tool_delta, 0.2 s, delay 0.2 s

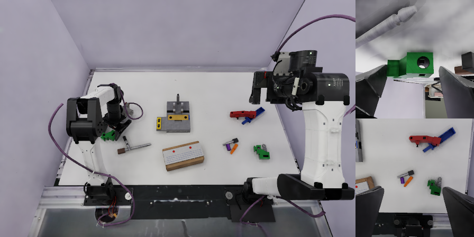R 317 511 388, 0 78 63, 100 -1 1, 90. L -337 833 399, -16 93 -33, 88 -2 -47, 83. Camera 853, 1 86 51, 100 -1 0

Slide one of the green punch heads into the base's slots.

R500500500 L503496503501502500501
